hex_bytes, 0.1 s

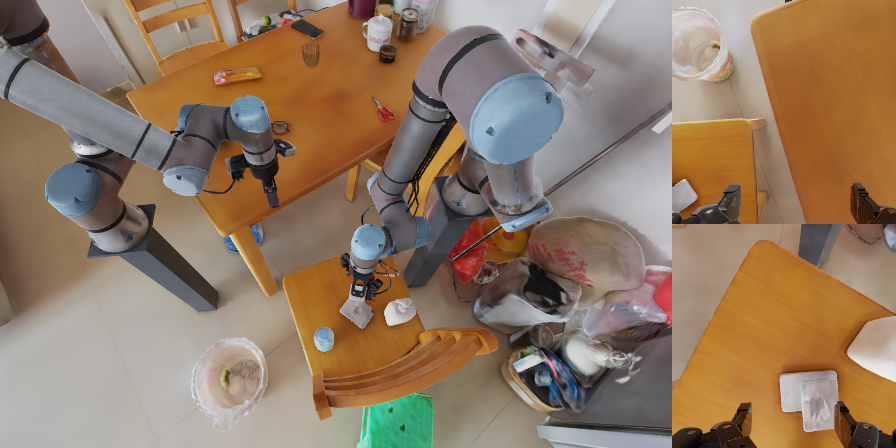R 76 981 347, -1 100 3, 75 3 -67, 70. L -184 795 548, 0 100 0, -29 0 96, 87. Camera 855, 0 87 49, 100 0 0

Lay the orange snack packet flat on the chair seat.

8BA7037427F87FE88F3498179777CB80080381900F
